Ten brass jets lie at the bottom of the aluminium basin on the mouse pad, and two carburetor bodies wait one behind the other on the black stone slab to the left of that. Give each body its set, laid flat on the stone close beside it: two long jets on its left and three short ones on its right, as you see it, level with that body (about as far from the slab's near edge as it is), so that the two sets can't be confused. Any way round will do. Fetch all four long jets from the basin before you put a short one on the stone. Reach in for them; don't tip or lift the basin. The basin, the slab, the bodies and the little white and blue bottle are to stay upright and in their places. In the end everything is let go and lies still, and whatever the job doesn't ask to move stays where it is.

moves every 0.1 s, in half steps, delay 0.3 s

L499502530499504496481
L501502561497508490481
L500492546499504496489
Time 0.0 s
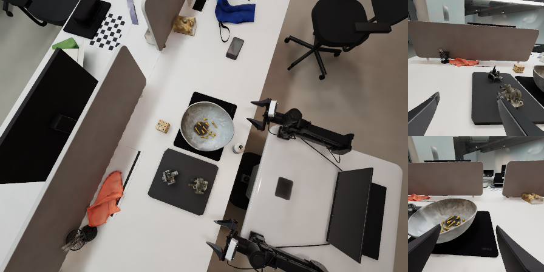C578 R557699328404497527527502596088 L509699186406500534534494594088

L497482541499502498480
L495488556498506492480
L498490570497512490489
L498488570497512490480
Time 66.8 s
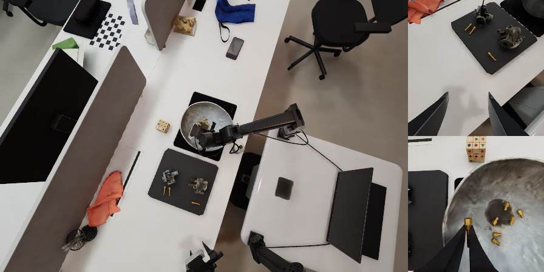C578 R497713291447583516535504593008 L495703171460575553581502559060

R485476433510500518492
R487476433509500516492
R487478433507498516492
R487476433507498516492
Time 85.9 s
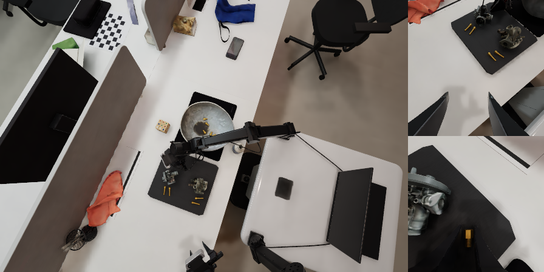C578 R456737265441574468453500588021 L495703171460575553581502559060

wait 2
R506478504500498500500
R514456510499496503500
R525426519501484508500
R529410524502472514500
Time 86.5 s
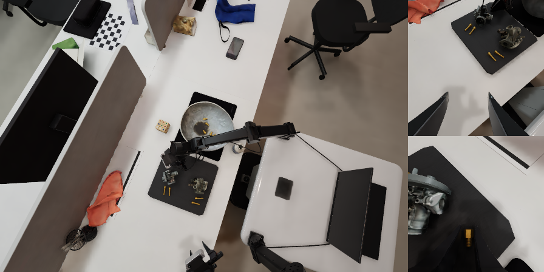C578 R456736265441574468453500588021 L495703171460575553581502559060

R528410529506464513500
R531420530509460510500
R543446536513458502500
R550458543516458499500
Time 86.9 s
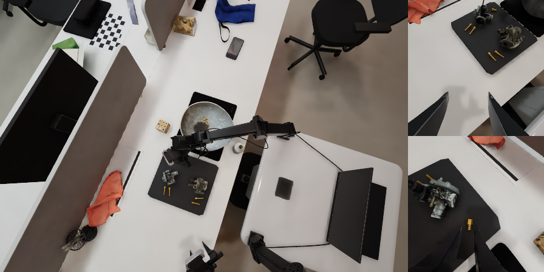C578 R460724267440572464446498584021 L495703171460575553581502559060

R553478548518458498500
R558492548518458498500
R558502548518458498500
R556508549518458498500
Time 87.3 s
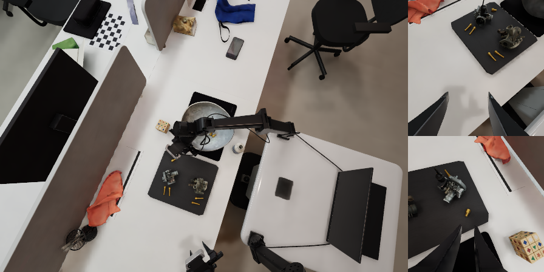C578 R466710276448572454426488566021 L495703171460575553581502559060

R556510549518458498500
R556508549518460498500
R556504549519460500500
R558504548519460500500
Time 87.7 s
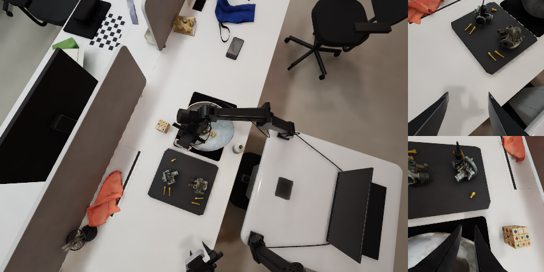C578 R474708284457577452414481547021 L495703171460575553581502559060

R558506550518458498500
R561510552520460496500
R562518554520460496500
R563526557522462495500
